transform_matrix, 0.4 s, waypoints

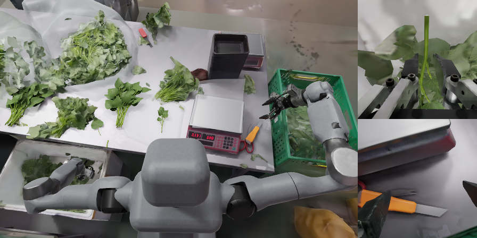R 476 -455 139, 17 47 -87, 94 -35 0, 88. L 205 643 -345, 4 16 -99, -96 27 0, 20. Camera -86 -6 1095, 47 1 -88, 2 -100 0
right matrix: 0.300 0.938 0.172 0.476 0.813 -0.346 0.469 -0.455 0.499 -0.001 -0.866 0.139; gripper: 0.088
left matrix: -0.263 -0.964 0.042 0.205 -0.951 0.266 0.159 0.643 -0.165 0.002 -0.986 -0.345; gripper: 0.020

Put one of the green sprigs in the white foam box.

right matrix: 0.301 0.938 0.172 0.476 0.813 -0.347 0.469 -0.455 0.499 -0.001 -0.866 0.139
left matrix: -0.256 -0.966 0.043 0.205 -0.952 0.260 0.162 0.648 -0.168 0.000 -0.986 -0.365; gripper: 0.014
